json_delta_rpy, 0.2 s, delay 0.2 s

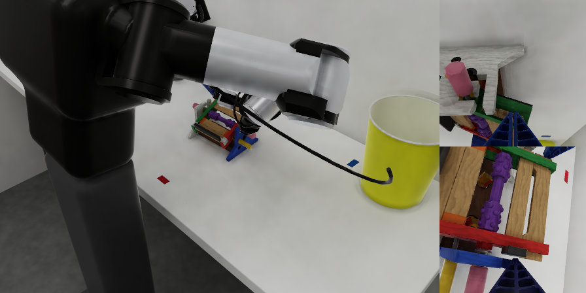R 411 -60 111, 36 65 -67, 74 23 63, 0. L 437 103 106, 2 -42 -91, 100 5 0, 4. Camera -364 -746 822, 54 56 -62, 72 -70 -1

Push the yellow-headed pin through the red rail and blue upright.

{"right": {"position": {"x": -0.1, "y": 1.0, "z": 0.1}}, "left": {"grip": 0.03}}
